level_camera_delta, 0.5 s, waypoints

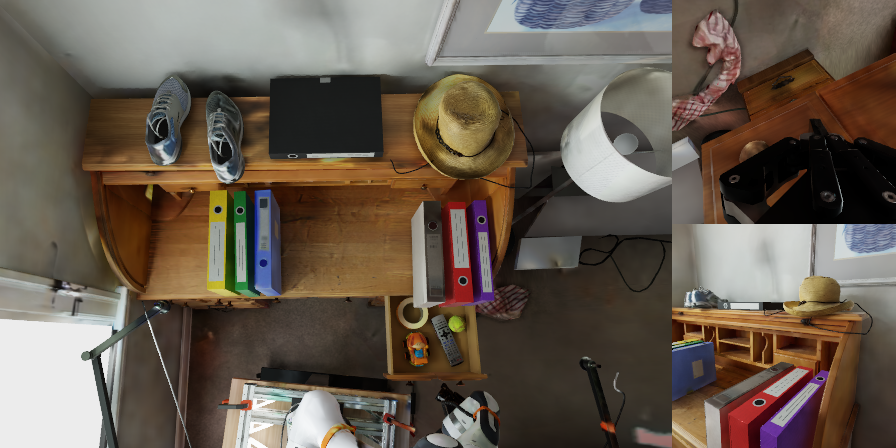R 389 1723 -171, -16 85 50, -90 -34 28, 0. Camera 1794, 0 97 25, 100 0 0

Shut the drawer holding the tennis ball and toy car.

R499498521502499499501
